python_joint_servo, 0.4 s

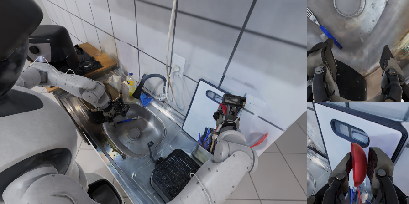R joints -45 -52 86 -80 -37 -32 42, 639 -321 332, 83 52 -18, 53 -85 -1, 24. L joints 32 -39 -16 -120 35 4 -70, 345 133 73, 22 -20 -95, -87 -48 -10, 67. Camera 127 -417 809, 48 50 -72, 73 -69 1
right.servo_j([-0.789, -0.907, 1.509, -1.393, -0.638, -0.555, 0.733])
right.gripper.move(0.024)
left.servo_j([0.566, -0.678, -0.288, -2.086, 0.613, 0.064, -1.220])
left.gripper.move(0.067)

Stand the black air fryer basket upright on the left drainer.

right.servo_j([-0.576, -0.884, 1.495, -1.453, -0.507, -0.440, 0.973])
right.gripper.move(0.015)
left.servo_j([0.449, -0.317, -0.471, -2.327, 0.270, -0.252, -1.252])
left.gripper.move(0.050)
